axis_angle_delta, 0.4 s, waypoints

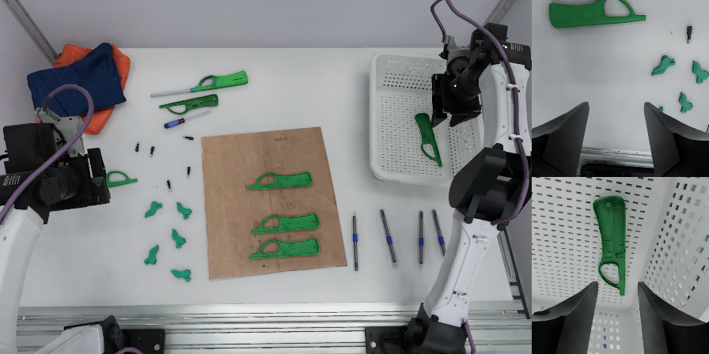R 493 -431 89, 24 -1 -97, 3 -100 2, 43. L 277 347 151, 48 5 -88, 12 -99 1, 54. Camera 10 10 870, 39 -2 -92, -1 -100 1

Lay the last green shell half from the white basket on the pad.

right position: 0.9 0.3 -0.8; rotation: 0.29 -0.72 0.63 1.2; gripper: 4.2
left position: 0.0 0.0 0.0; rotation: 0.00 0.88 -0.47 0.1; gripper: 5.4
